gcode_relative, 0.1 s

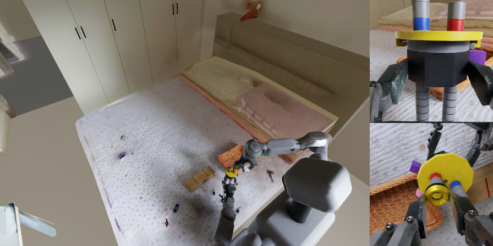R 426 -221 221, 20 9 -98, 28 95 14, 31. L 430 -189 138, 68 -73 2, -73 -68 -4, 64. Camera 41 520 1495, 56 -40 -73, -58 -81 0

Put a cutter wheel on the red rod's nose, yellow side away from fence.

T1 G91 G1 X0.2 Y1.4 Z-1.8 A-0.5 B0.4 C0.0 S11.8
T2 G91 G1 X0.0 Y0.0 Z0.0 A0.0 B0.0 C0.0 S44.5
